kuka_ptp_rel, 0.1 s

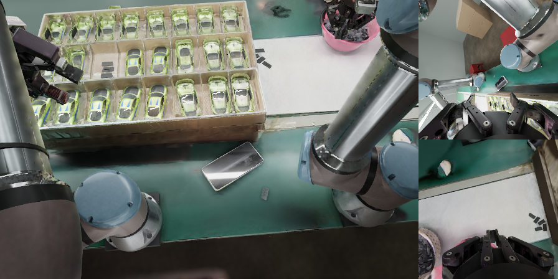R joints 69 -88 117 -118 -90 -5, 472 -342 138, 0 0 -100, 26 96 0, 15. L joints 110 -118 110 -44 -129 51, 143 320 378, -23 -75 -62, 18 59 -79, 87. Camera -196 112 788, 47 -3 -88, -9 -100 -1

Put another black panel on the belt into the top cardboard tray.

R: PTP_REL {A1 3.84, A2 2.46, A3 -3.90, A4 1.41, A5 -0.02, A6 -2.07}
R: GRIP(5.0)
